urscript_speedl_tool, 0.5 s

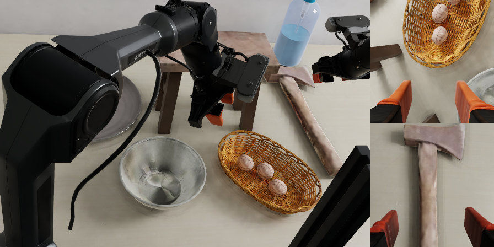R 409 542 725, -9 85 53, 97 -4 23, 67. L 144 523 558, 40 90 16, -37 32 -87, 44. Camera 704, 10 71 70, 99 -14 0

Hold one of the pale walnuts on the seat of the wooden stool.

speedl(in_tool([-0.009, -0.003, 0.106, 0.04, -0.17, 0.03]), a=5) # right
rq_move(86) # right
speedl(in_tool([0.040, -0.039, 0.143, -0.28, 0.11, 0.36]), a=5) # left
rq_move(145) # left
